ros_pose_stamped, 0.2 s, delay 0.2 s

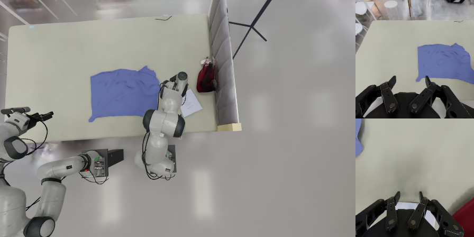R 566 -505 13, 1 3 -100, 47 -88 -2, 63. L 354 367 413, 50 1 -86, 1 -100 0, 89. Camera 183 -469 1315, 10 0 -100, -6 -100 -1
right_pose: {position: {x: 0.5657, y: -0.5054, z: 0.0131}, orientation: {x: -0.969, y: -0.245, z: -0.009, w: 0.014}}
right_gripper: {position: 0.0634}
left_pose: {position: {x: 0.3537, y: 0.3667, z: 0.4131}, orientation: {x: -0.966, y: -0.007, z: -0.260, w: 0.002}}
left_gripper: {position: 0.0892}

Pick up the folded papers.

right_pose: {position: {x: 0.5667, y: -0.5092, z: 0.0001}, orientation: {x: -0.971, y: -0.240, z: -0.001, w: 0.002}}
right_gripper: {position: 0.0635}
